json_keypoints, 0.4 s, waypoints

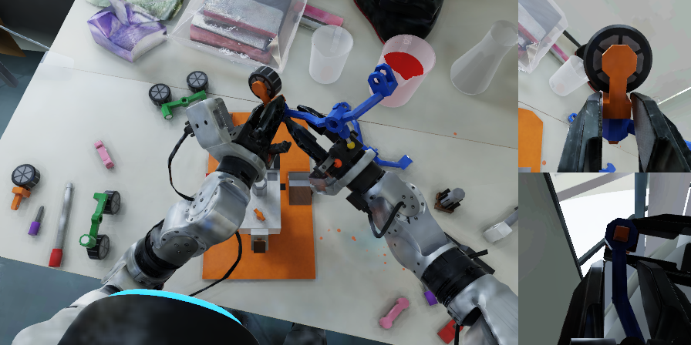R 352 -53 227, 55 82 14, -83 54 12, 21. L 367 -18 227, 96 -25 -11, -10 -67 73, 18. Camera 83 -44 682, 37 6 -93, 16 -99 0
{"right": {"points": [286.1, -151.6, 209.7, 369.1, -63.8, 224.6, 335.2, -42.0, 229.4]}, "left": {"points": [251.9, 12.9, 239.5, 365.5, -30.2, 240.5, 369.0, -4.9, 212.9]}}

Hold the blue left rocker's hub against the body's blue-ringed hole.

{"right": {"points": [273.2, -165.3, 209.7, 359.5, -79.4, 220.5, 320.8, -54.4, 229.5]}, "left": {"points": [245.0, 9.7, 248.5, 364.5, -6.5, 245.6, 363.8, 10.9, 227.8]}}
